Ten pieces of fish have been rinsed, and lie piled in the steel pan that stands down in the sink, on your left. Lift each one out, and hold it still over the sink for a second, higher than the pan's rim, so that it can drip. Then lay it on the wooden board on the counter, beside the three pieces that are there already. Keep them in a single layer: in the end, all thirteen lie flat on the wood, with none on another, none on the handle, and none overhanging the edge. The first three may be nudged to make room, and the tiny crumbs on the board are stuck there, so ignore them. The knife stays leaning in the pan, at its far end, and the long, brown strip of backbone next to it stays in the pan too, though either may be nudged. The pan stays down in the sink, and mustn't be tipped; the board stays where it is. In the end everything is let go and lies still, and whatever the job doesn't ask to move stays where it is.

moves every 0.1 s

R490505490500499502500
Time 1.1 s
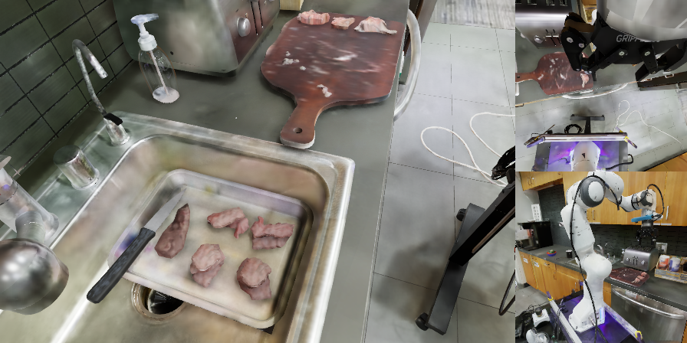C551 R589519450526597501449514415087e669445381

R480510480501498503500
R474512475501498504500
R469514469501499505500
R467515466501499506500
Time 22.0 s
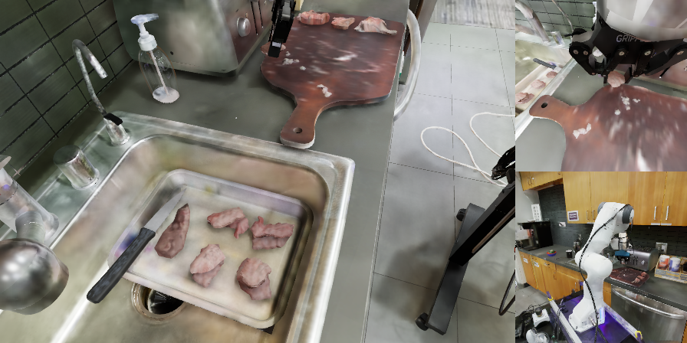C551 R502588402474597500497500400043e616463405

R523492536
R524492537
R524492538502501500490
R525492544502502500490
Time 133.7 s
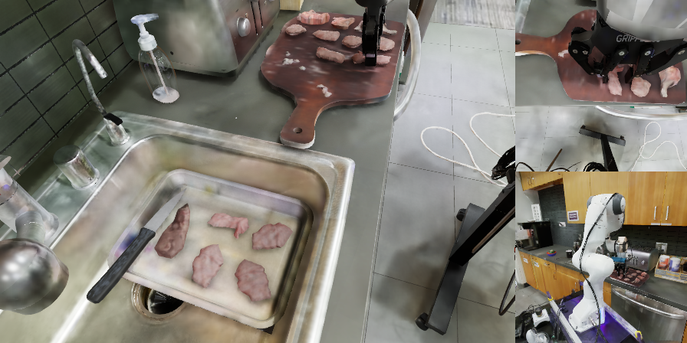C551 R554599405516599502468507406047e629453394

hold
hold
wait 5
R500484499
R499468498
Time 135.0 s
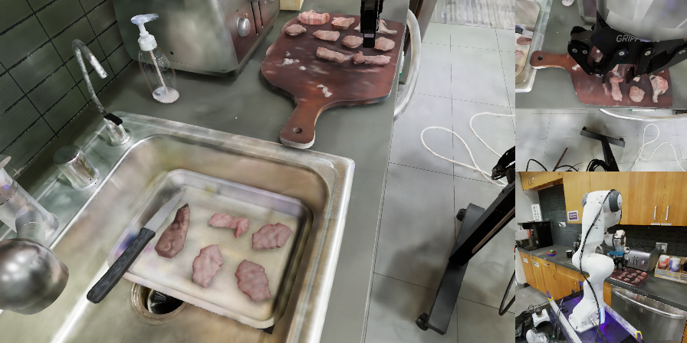C551 R549585400513599504468508405054e635450390

R465497456497501502512
R474505467497501500500
R471509468497502500500
R467511467497502500500
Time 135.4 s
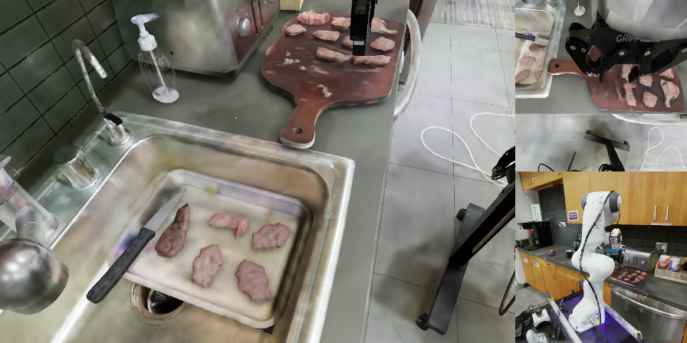C551 R542584390510599504468507406061e633451389

R461511462497501500500
R468510469497501500500
R467511468
R466511468498501500500
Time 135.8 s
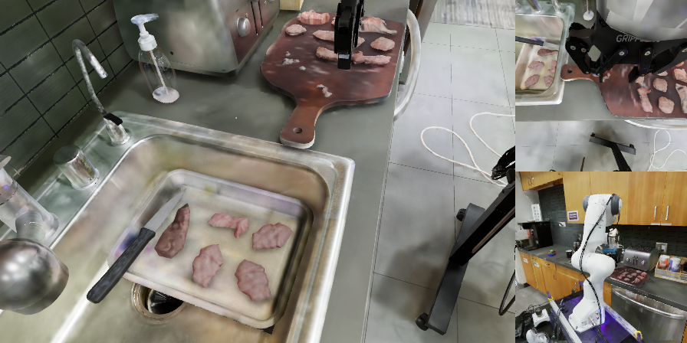C551 R534584381508600502467505406061e628453388

R462511464
R469511471
R468512470
R466512469500500500500
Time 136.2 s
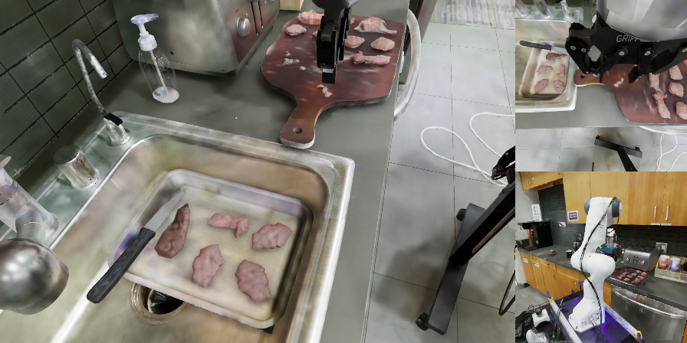C551 R527585373507600501466503406061e622456387

R462512465
R469512472
R468512470500500499500
R466513470500500500500
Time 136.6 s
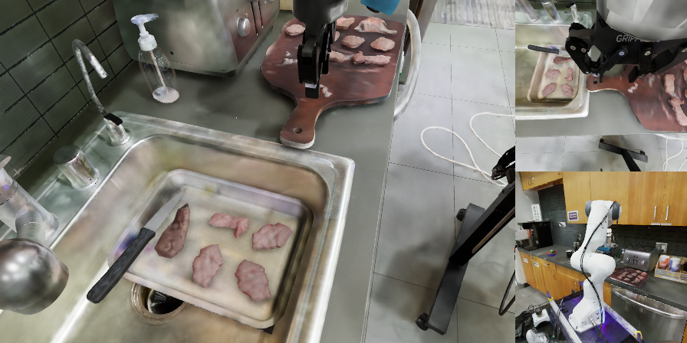C551 R519586364505600501466503406061e616460386

R462513466
R470513472
R469514470500500499500
R467515469
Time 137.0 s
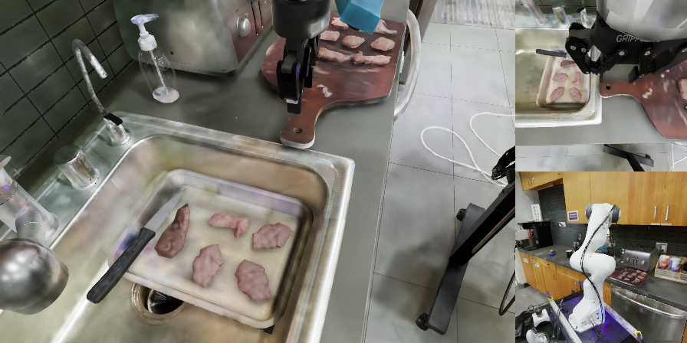C551 R512586356503600501466502406061e611464383

R462515465500500500500
R469514472
R468518471
R467520470501500500500
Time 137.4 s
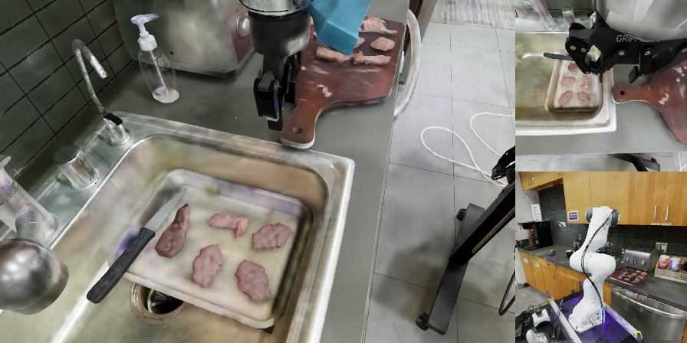C551 R504587348502600500466501406061e605469381

R462522466
R470521473
R469527473501500500500
R468533475
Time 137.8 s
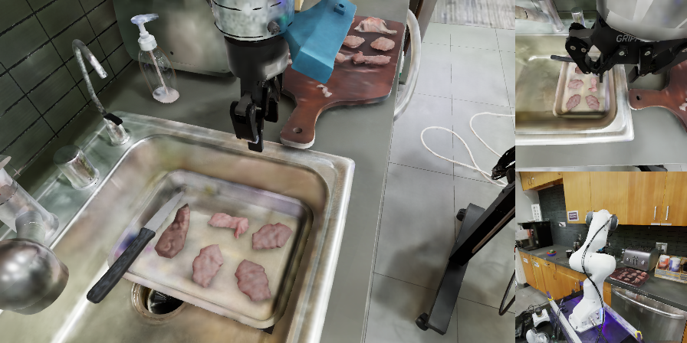C551 R497590340500600499466500406061e599477378

R464537474501500501500
R463544474
R465548476
R468547479502500501500
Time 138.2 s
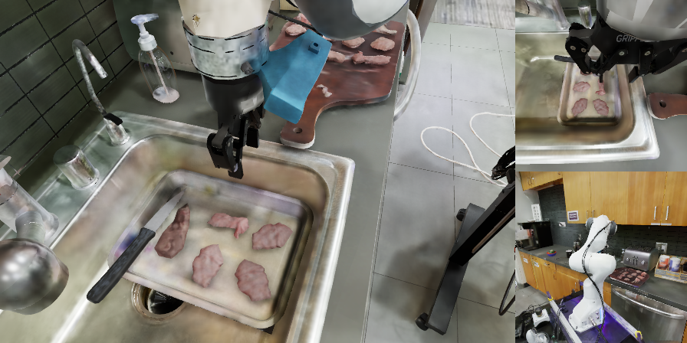C551 R489598333499600499465498406061e593486374

R476538486
R480534489
R483530491
R485528492
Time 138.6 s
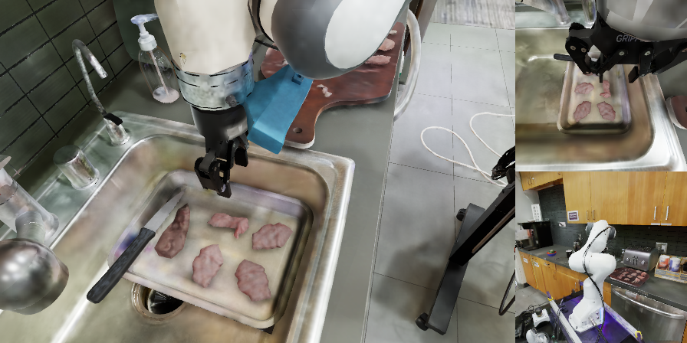C551 R484605330498600498465498406061e589495371

R487528492
R490526493
R491524494
R492523494503499500500
